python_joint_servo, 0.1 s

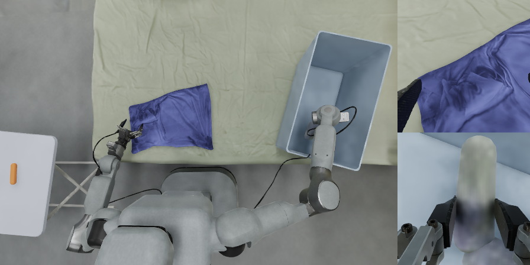R joints -25 25 -21 52 143 -12 63, 400 -735 576, -4 -32 -95, -100 -6 6, 39. L joints 95 -49 -33 -106 -34 13 8, 421 326 608, 79 -22 -58, -26 -97 1, 100. Camera 296 -189 1820, 4 11 -99, 0 -99 -11
right.servo_j([-0.444, 0.432, -0.360, 0.902, 2.490, -0.213, 1.103])
right.gripper.move(0.039)
left.servo_j([1.654, -0.850, -0.576, -1.843, -0.597, 0.225, 0.135])
left.gripper.move(0.100)

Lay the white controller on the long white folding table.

right.servo_j([-0.457, 0.405, -0.316, 0.971, 2.485, -0.215, 1.133])
right.gripper.move(0.000)
